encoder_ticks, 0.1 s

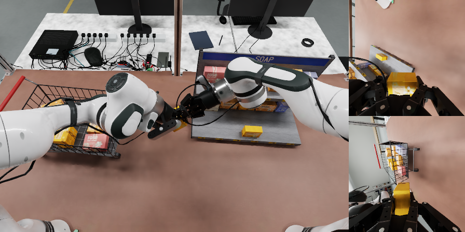R joints 31 13 3 -111 73 119 -14, 442 -2 320, -24 84 -49, -7 -52 -85, 34. L joints -36 1 -16 -122 -22 150 128, 397 -1 314, 14 -48 -87, -23 84 -50, 71. Camera -6 10 1011, 54 1 -84, 2 -100 0
2397,2194,2080,783,2875,3406,1893,34,1637,2061,1867,658,1800,3754,3510,71

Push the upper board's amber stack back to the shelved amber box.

2401,2194,2080,786,2871,3417,1899,0,1637,2057,1867,658,1801,3752,3508,89
